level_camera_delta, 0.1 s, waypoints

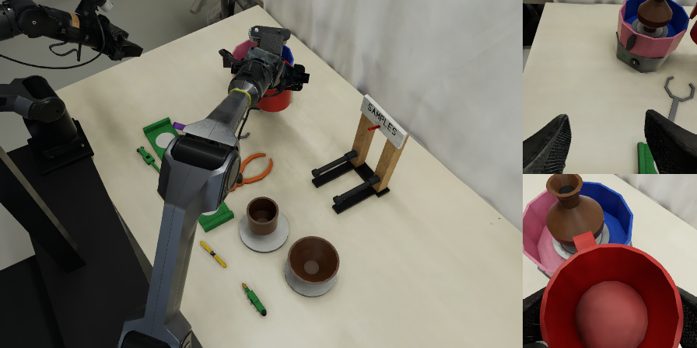R 32 699 756, 12 73 67, 98 0 -18, 88. L -292 649 804, 60 66 45, 62 -3 -78, 60. Camera 870, 1 82 57, 100 -1 0

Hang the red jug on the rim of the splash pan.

R500498506503501500460 L494506500502500502499
